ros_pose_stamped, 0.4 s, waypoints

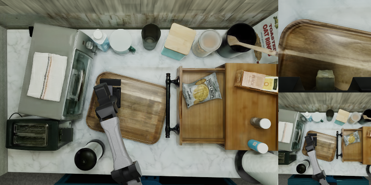R 501 176 40, 33 -2 -94, -4 -100 0, 29. Camera 510 38 1059, 4 1 -100, 1 -100 -1
pose: {position: {x: 0.5005, y: 0.1762, z: 0.0400}, orientation: {x: 0.985, y: -0.020, z: 0.170, w: 0.005}}
gripper: {position: 0.0288}

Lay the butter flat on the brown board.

pose: {position: {x: 0.4996, y: 0.1780, z: 0.0344}, orientation: {x: 0.986, y: -0.021, z: 0.166, w: 0.011}}
gripper: {position: 0.0235}
